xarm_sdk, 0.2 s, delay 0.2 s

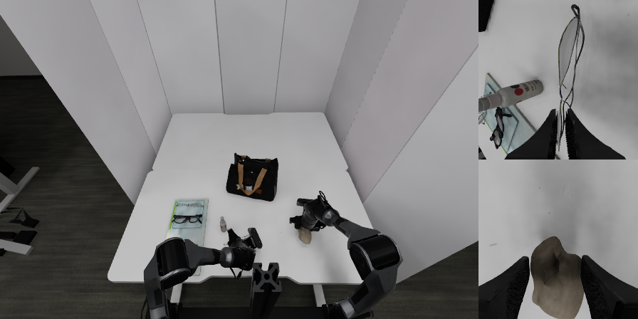R 311 -235 80, 14 -3 -99, -14 -99 1, 51. L 245 71 76, 56 22 -80, -70 -39 -60, 8. Camera -126 27 973, 69 2 -72, 1 -100 -2
right.set_servo_cartesian([311.0, -234.9, 79.7, 179.3, -8.1, -7.9])
right.set_gripper_position(431)
left.set_servo_cartesian([244.8, 71.4, 75.7, -143.2, -3.7, -63.3])
left.set_gripper_position(65)

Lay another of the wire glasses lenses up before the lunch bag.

right.set_servo_cartesian([310.9, -234.8, 79.8, 179.2, -8.2, -8.0])
right.set_gripper_position(344)
left.set_servo_cartesian([289.9, 33.4, 71.4, -135.9, -0.4, -73.9])
left.set_gripper_position(10)
